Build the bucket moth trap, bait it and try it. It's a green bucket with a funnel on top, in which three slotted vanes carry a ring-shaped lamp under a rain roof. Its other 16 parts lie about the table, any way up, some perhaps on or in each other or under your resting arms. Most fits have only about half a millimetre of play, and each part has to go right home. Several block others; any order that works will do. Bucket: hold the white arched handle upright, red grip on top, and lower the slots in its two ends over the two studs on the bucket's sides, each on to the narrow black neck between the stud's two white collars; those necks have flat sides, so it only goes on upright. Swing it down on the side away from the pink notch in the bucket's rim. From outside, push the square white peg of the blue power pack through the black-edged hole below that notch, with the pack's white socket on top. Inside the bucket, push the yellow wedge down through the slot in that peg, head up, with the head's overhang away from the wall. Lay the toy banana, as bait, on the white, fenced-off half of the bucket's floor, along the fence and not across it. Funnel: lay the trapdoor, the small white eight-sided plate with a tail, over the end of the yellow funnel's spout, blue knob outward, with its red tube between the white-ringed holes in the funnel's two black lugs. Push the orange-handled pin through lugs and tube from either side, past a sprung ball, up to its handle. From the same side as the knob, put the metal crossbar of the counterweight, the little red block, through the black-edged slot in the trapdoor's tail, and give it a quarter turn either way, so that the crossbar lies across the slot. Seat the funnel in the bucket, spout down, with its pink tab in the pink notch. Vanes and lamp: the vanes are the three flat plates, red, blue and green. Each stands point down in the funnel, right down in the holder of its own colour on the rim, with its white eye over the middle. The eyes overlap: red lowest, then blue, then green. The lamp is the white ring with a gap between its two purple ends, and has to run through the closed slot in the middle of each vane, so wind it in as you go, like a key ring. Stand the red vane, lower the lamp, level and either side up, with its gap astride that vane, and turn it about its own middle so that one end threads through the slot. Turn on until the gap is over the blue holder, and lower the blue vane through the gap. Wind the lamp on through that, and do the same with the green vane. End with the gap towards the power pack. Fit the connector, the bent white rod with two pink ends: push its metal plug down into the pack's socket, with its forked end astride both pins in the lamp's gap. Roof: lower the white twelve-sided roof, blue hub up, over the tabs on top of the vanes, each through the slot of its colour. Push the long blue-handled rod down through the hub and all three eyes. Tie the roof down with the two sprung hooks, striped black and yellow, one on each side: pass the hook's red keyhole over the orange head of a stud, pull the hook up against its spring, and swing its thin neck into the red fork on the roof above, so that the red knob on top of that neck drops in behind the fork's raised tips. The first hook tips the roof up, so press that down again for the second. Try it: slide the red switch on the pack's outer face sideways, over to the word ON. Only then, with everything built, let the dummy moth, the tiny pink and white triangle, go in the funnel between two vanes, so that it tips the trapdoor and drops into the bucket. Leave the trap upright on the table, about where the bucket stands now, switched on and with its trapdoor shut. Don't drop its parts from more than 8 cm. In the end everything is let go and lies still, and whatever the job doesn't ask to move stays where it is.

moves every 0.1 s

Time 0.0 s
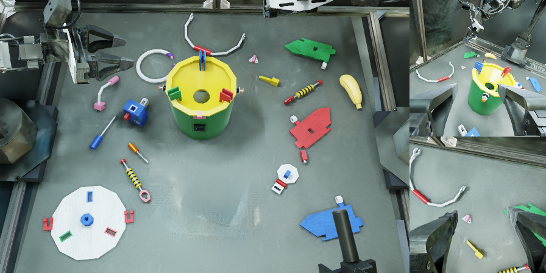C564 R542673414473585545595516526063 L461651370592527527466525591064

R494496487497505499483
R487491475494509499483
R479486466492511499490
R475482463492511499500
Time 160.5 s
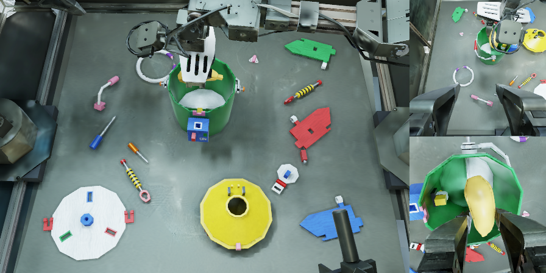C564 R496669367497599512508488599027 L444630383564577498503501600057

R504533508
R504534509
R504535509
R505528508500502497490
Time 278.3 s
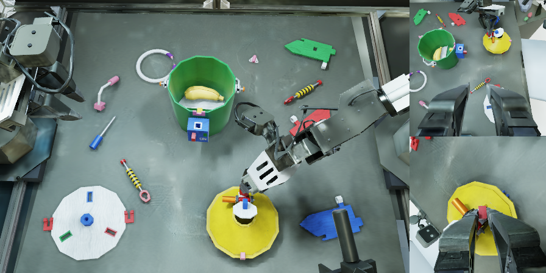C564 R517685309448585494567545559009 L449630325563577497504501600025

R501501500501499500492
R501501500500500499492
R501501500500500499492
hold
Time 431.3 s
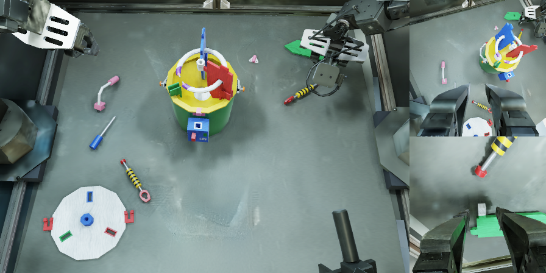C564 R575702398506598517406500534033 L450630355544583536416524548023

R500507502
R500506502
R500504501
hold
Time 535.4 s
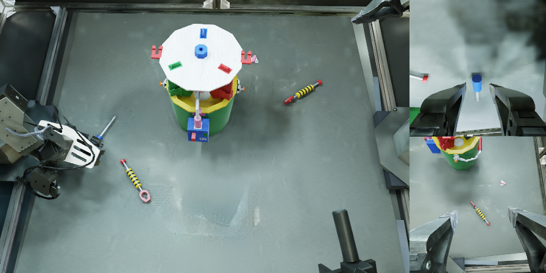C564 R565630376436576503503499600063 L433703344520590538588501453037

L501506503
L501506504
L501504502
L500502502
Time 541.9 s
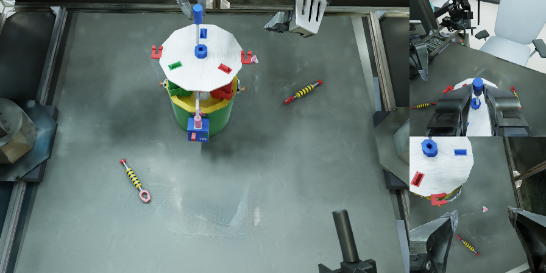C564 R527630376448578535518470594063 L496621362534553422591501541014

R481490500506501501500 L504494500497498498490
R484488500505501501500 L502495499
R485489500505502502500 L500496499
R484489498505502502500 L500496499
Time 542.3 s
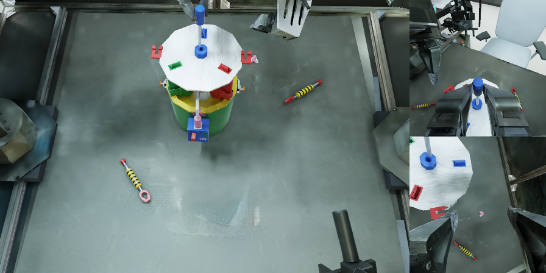C564 R522630376450577540520465592063 L497622363534552422591502542014

R486489498504501502500 L500495499
R488489499504501502500 L500495499
R489489499503501502500 L500495499
R489489498503500502500 L500495499
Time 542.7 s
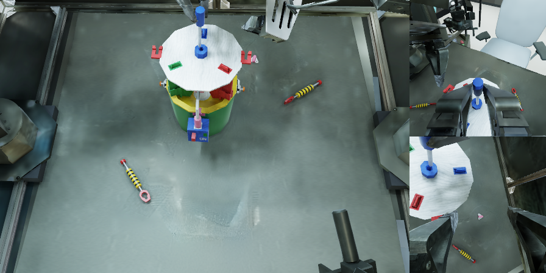C564 R518630376452577543521463590063 L497623363535551422591503542014

R489489498503500502500 L500495499
R491489499503500502500 L500495499
R494489499502500503500 L500495498
R496489499502500503500 L500495498
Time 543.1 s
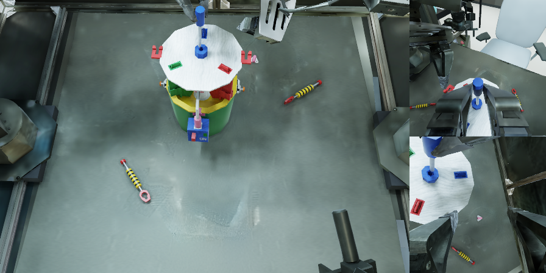C564 R516630376453576544520461590063 L497623363535551421591503542014

R497489499502500503500 L500495498
R497490498501500503500 L500495498
R498490498501500503500 L499495498
R498491498 L500495498
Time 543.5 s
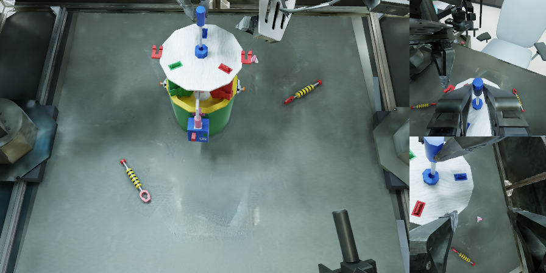C564 R516629376452575545521461589063 L497623363535551422591502542014

R499493500 L499495499
R500494500 L499495498
R500497500 L499496498
R500498499 L500498499
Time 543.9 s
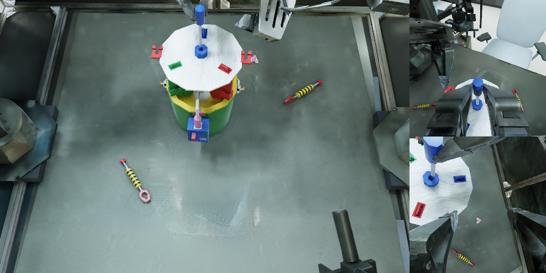C564 R515628376451575545522460589063 L497622363536551422591501542014

hold
hold
hold
hold
hold
hold
hold
L500500499
hold
L501500500
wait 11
L501501500
L501502500
L501502499
L500503499499500500490
L500503499
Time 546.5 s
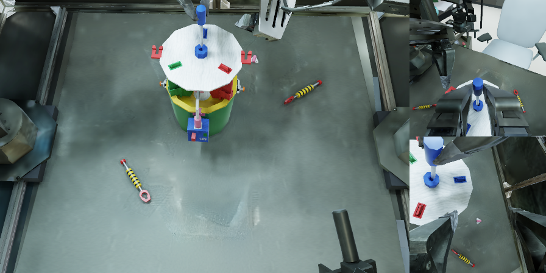C564 R515627375451574545522460589063 L498622362536551422591501543014

L499502500
L499504499
L499505499
L499505499
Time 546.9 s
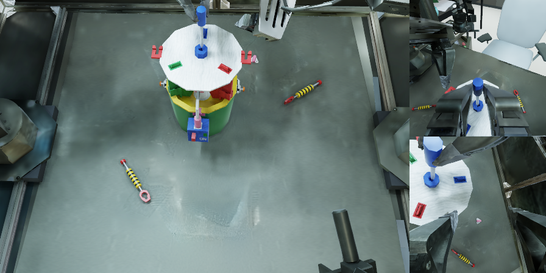C564 R515627375451574545522460589063 L498622362536550422591501542014

L499503500
L499502500
L499502500
L499502500
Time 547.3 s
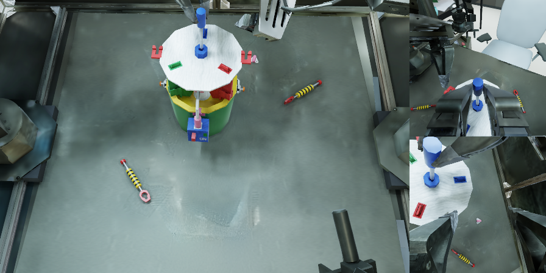C564 R515627375451574545522460589063 L497623362536550421591501542014

L499502500
L500503501
L499503501
L499503500
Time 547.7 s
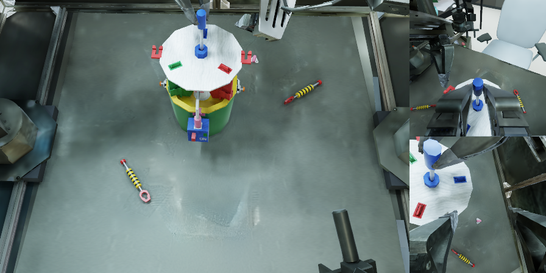C564 R515627375451574545522460589063 L498624362536550421591501542014

L499503500
L499503500
L499503500
L499503500
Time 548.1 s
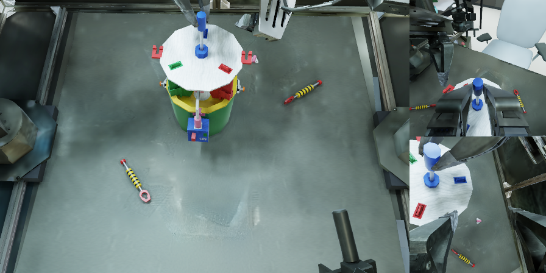C564 R515627375451574545522460589063 L498625362536550421591502542014

L499503501
L499502501
hold
hold
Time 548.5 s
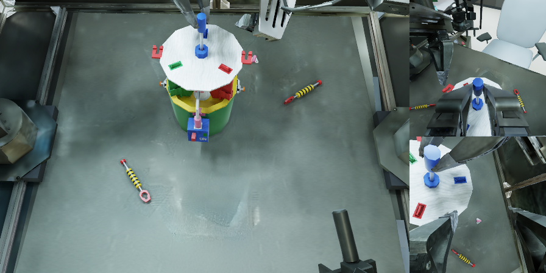C564 R515627375451574545522460589063 L498626362536550421591502542014

hold
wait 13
L501503500
L500506501
L501509500
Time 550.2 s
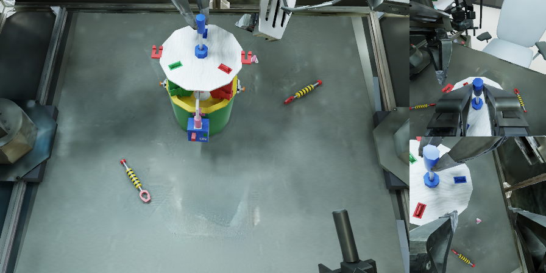C564 R515627375451574545522460589063 L497627362536550421591501542014

L500510500
L501510500
L500509500
L500510501
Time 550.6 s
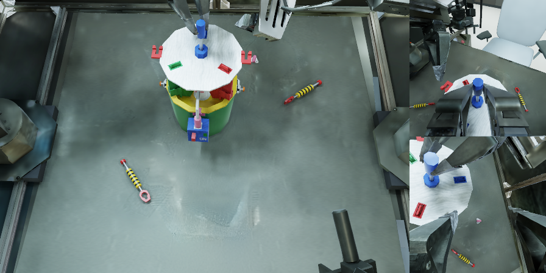C564 R515627375451574545522460589063 L497630362536550421591501542014

L501510500
L501510500
L501509500
L500510500
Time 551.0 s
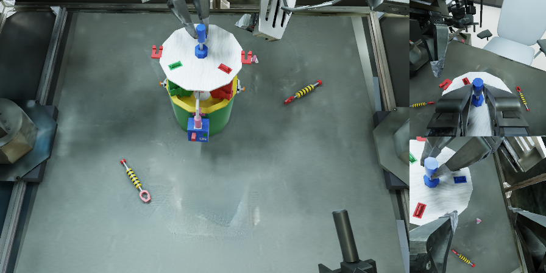C564 R515627375451574545522460589063 L497633362536550421591501542014

L500510500
L501511500
L501510500
L501508500
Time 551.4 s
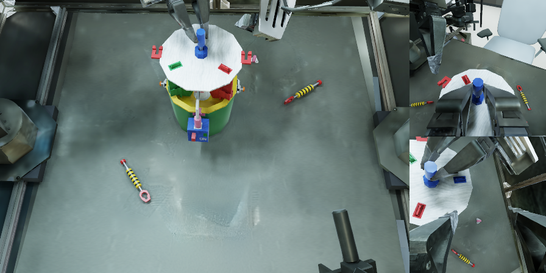C564 R515627375451574545522460589063 L497635362536550421591501542014

L500509500
L501510500
L501508501
L501509501
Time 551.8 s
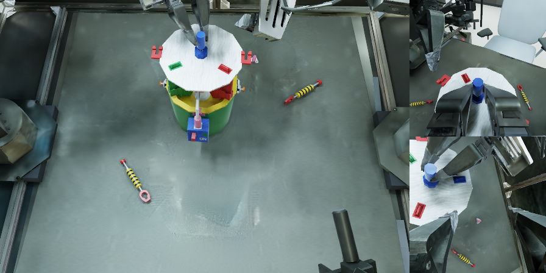C564 R515627375451574545522460589063 L497637362537550421591500542014

L501511500
L500511501
L501508501
L501507500
